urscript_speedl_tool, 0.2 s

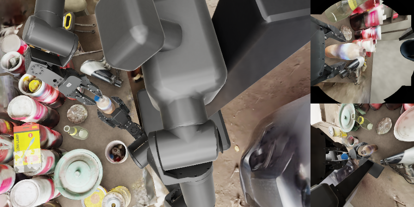R -222 746 228, 49 85 -20, 73 -27 62, 31. L -241 942 255, -69 34 64, 68 0 73, 83. Camera 1175, 0 96 26, 100 0 0

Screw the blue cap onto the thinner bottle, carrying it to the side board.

speedl(in_tool([0.023, -0.002, 0.003, 0.15, 0.46, -0.50]), a=5) # right
rq_move(255) # right
speedl(in_tool([-0.001, -0.001, 0.001, 0.00, 0.00, 0.00]), a=5) # left
rq_move(147) # left
